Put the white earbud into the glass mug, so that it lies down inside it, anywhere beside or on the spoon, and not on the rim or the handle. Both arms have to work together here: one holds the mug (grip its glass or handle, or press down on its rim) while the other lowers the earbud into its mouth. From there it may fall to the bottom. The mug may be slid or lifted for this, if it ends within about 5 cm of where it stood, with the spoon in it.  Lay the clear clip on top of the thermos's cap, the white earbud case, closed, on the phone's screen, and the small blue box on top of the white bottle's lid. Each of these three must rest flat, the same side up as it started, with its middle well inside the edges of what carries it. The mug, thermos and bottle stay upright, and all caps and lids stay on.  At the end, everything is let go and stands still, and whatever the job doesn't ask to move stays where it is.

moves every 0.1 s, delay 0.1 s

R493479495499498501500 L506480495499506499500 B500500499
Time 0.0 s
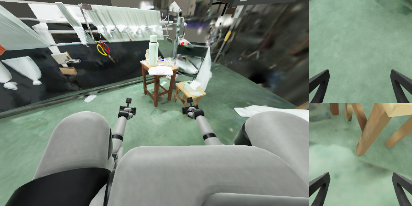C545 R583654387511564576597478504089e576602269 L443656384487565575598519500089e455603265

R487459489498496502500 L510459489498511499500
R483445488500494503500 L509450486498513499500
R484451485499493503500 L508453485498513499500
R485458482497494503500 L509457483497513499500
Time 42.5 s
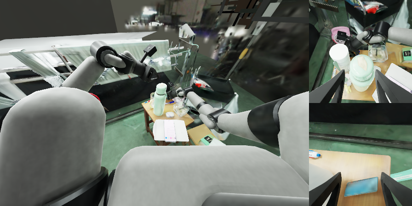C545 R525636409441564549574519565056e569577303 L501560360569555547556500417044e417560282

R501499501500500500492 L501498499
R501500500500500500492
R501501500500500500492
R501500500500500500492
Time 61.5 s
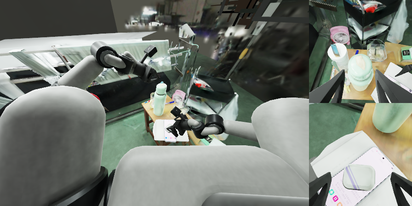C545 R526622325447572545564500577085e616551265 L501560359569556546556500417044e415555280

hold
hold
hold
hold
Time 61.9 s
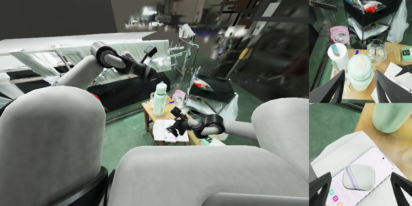C545 R526622325447572545564500577085e616551265 L501560359569556546556500417044e415555280

hold
hold
hold
hold
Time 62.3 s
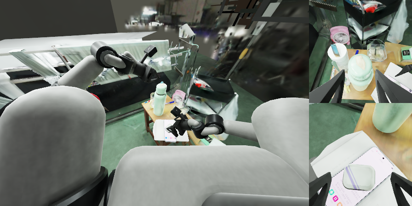C545 R526622325447572545564500577085e616551265 L501560359569556546556500417044e415555280

done
